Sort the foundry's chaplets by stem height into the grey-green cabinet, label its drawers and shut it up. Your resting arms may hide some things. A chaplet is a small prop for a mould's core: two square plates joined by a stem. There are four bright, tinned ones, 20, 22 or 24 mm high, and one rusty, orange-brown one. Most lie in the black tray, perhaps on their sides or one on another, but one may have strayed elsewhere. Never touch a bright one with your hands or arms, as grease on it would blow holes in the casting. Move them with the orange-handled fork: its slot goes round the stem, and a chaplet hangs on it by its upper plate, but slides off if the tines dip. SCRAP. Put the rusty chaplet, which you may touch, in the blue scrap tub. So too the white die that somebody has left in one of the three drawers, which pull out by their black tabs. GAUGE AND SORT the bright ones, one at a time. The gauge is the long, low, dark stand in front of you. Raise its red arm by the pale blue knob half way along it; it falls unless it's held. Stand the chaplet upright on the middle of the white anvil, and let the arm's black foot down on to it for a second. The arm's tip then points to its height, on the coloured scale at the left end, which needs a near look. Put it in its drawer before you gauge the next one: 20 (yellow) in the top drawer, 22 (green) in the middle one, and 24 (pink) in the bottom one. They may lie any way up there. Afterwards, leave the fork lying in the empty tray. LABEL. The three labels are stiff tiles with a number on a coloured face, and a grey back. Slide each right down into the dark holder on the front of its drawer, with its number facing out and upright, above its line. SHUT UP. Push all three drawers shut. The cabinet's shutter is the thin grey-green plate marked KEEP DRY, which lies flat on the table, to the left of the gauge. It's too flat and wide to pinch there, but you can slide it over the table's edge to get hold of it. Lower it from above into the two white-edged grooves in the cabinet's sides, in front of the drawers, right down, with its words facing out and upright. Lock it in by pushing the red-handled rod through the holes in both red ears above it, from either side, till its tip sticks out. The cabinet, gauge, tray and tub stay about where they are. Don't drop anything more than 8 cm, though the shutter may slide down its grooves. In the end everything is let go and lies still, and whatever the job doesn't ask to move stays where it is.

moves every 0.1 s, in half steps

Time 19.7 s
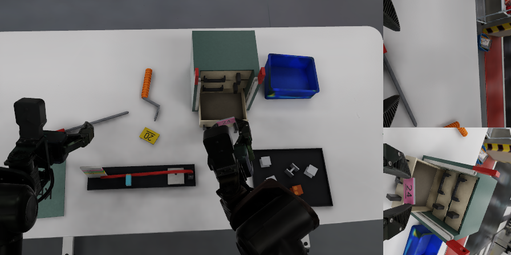C568 R527694332503551586594469515043e572663211 L430705338504566575600500495096e428662210

R484514500499508510490e488502501
R488514497499506506490e499500508
R490508503501508506490
R482510502499508508490
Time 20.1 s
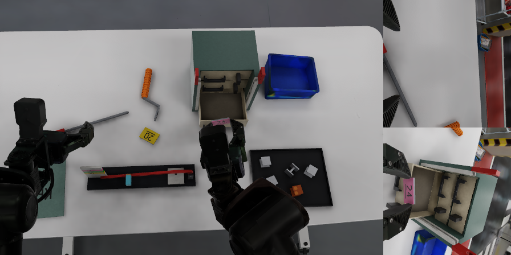C568 R525695333505551586596474510043e569663211 L430705338504566575600500495096e428662210

R484510500499508508490
R486510500499508508490e503498512
R488510499499508508490e510498517
R492506503
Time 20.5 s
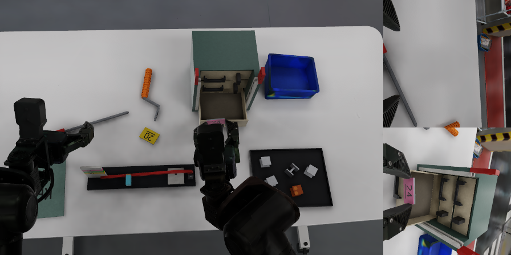C568 R522697333506552585598481504043e568663212 L430705338504566575600500495096e428662210

R494506499
R496504498
hold
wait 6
R500506504498502500490
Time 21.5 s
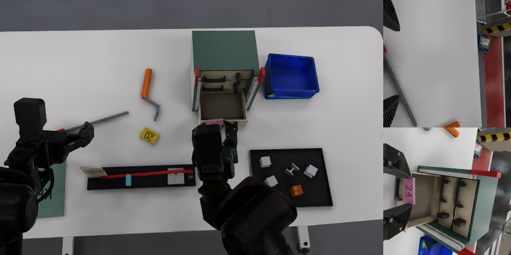C568 R521697333506552585598481504043e568663212 L430705338504566575600500495096e428662210

R501512508
R501514510e515496524
R501514510498500498490e522494530
R503512510
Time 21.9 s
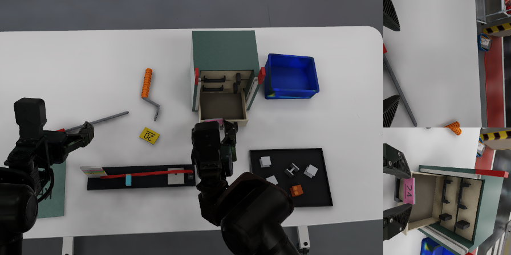C568 R521700335507553584598480504043e569663216 L430705338504566575600500495096e428662210

R500510504
R500512500
R500514500e520494514
R498512498498500502490e524494517
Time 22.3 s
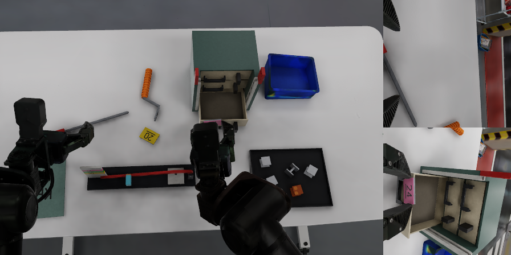C568 R521702335507554584598481504043e571662217 L430705338504566575600500495096e428662210

R498506500500500504490
R500506502500500518490
R504514498498500531490
R503514496497500523490e531496490
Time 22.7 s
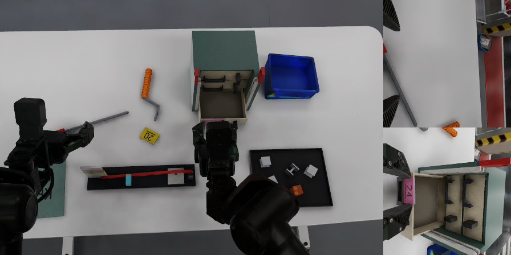C568 R521703336500554584600495503043e574662217 L430705338504566575600500495096e428662210

R503516494495500509490e525494503
R502516498495498505490
R504516498495498505490
R504512498497500504490
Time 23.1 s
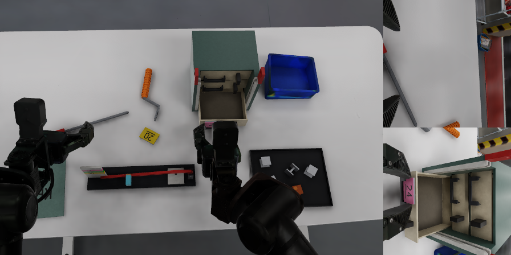C568 R521706335497556583600499504043e577661217 L430705338504566575600500495096e428662210

R504508498
R503508496e509496505
R502508496e509496507
R502508498
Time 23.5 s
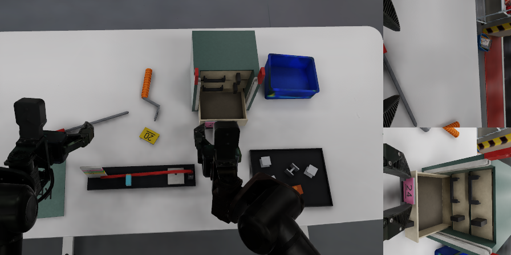C568 R521706335497556583600500503043e578661218 L430705338504566575600500495096e428662210

R502508498
R502508496
R502506496
R502508496
R502508496
R502506496
R502506496
R502508496
R502508496
R502506496498500498514
R502506496498500498512
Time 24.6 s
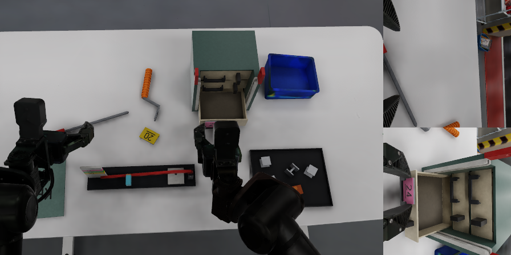C568 R521706335497556583600500503044e578661218 L430705338504566575600500495096e428662210

R502506496498500500509
R498506496
R497476476e522494497
R498448454e530494484
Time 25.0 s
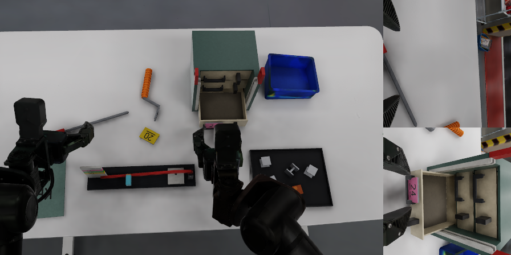C568 R522705331498559581600499503053e580660218 L430705338504566575600500495096e428662210

R511428489500498500494
R523430525498500502494
R541438559500502502483
R540452564500502502486
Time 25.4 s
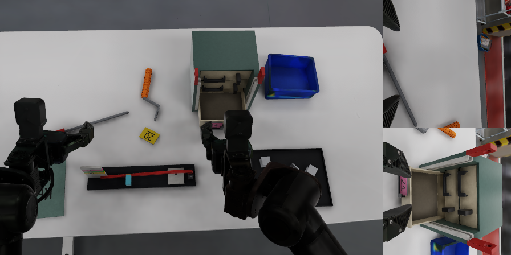C568 R526696334496562578600500505042e583659221 L430705338504566575600500495096e428662210

R539464558500504500490
R523474538
R516476530502502502486
R514480529500500502487
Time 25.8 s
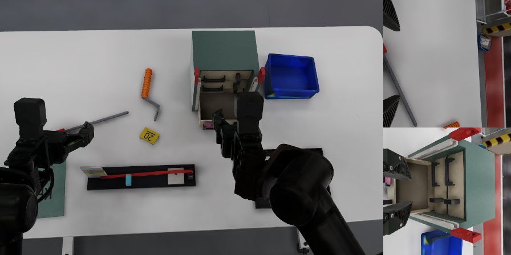C568 R531693340497563577600500504030e584657227 L430705338504566575600500495096e428662210

R518476532500502500490
R517478528
R513478525
R509482521
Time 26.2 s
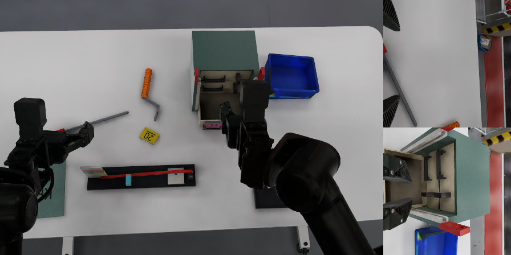C568 R533692344497564577600499504023e584656230 L430705338504566575600500495096e428662210

R510482519500500502500
R510482519
R513480523
R506484515
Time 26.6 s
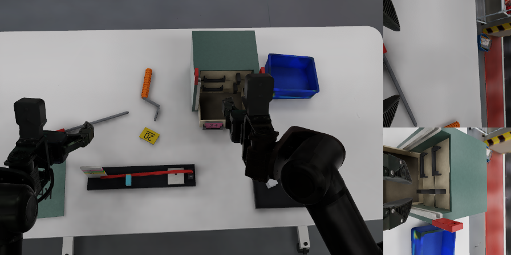C568 R535691346497565576600500504023e584655232 L430705338504566575600500495096e428662210

R503486510
R503486508
R503486508
R501486508
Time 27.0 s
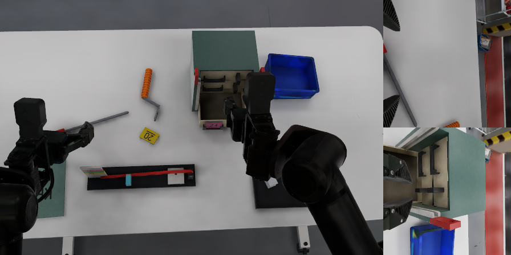C568 R535690347497565576600500504023e584655233 L430705338504566575600500495096e428662210

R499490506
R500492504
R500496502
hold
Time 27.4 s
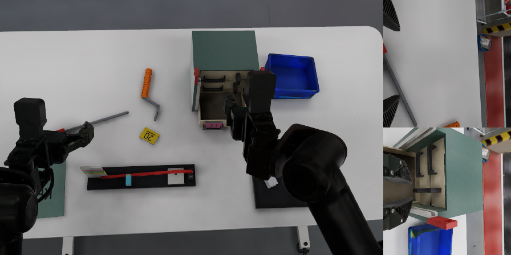C568 R535689347497564576600500504023e584655233 L430705338504566575600500495096e428662210

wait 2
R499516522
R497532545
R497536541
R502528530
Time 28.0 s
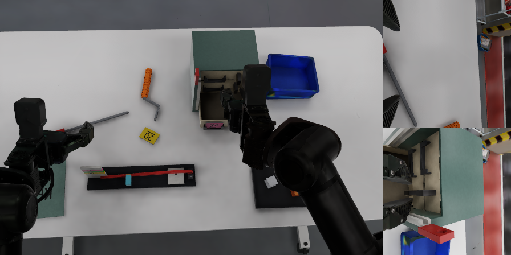C568 R534694354496564577600501504023e583654236 L430705338504566575600500495096e428662210

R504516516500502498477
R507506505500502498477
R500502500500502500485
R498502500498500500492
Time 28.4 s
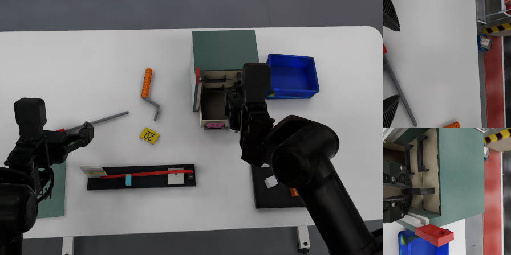C568 R535695356498564577600500503009e582653238 L430705338504566575600500495096e428662210

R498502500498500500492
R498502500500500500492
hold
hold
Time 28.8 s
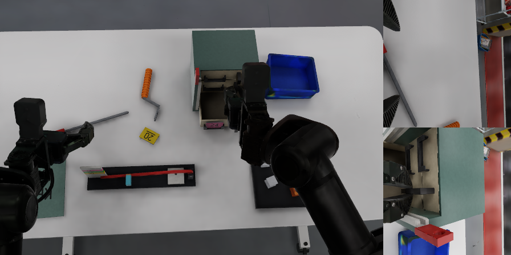C568 R535695356498564577600500503009e582653237 L430705338504566575600500495096e428662210

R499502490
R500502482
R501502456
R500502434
